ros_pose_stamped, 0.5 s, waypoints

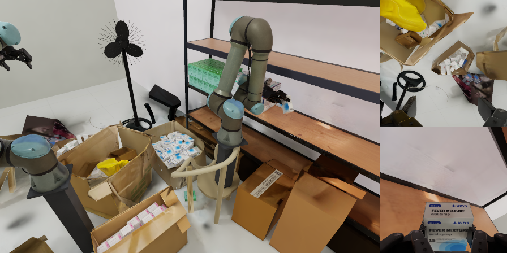R 29 -864 829, -47 -79 -39, -72 9 69, 55. L 371 529 1087, 48 -2 -88, 2 100 -2, 87. Camera -802 60 1399, 77 -27 -57, -33 -94 0
right_pose: {position: {x: 0.0289, y: -0.8638, z: 0.8293}, orientation: {x: 0.672, y: -0.492, z: 0.051, w: 0.551}}
right_gripper: {position: 0.0549}
left_pose: {position: {x: 0.3709, y: 0.5293, z: 1.0866}, orientation: {x: 0.006, y: 0.969, z: -0.011, w: 0.247}}
left_gripper: {position: 0.0871}

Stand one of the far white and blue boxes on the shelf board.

right_pose: {position: {x: 0.0427, y: -1.0299, z: 0.7687}, orientation: {x: 0.641, y: -0.583, z: 0.274, w: 0.418}}
right_gripper: {position: 0.0148}
